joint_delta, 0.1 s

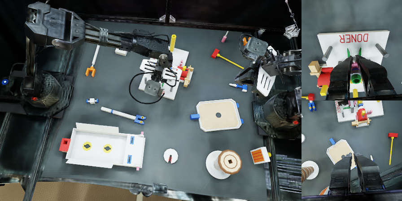R joints 0 -46 46 -12 59 25, 33 -234 211, 18 51 -84, 94 -34 0, 3. L joints 11 28 -3 0 64 113, 95 10 40, 0 0 -100, 23 97 0, 5. Camera -305 21 802, 38 2 -93, 9 -100 1

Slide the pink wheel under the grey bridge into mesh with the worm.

R500500500500500500499 L508505493500505506499
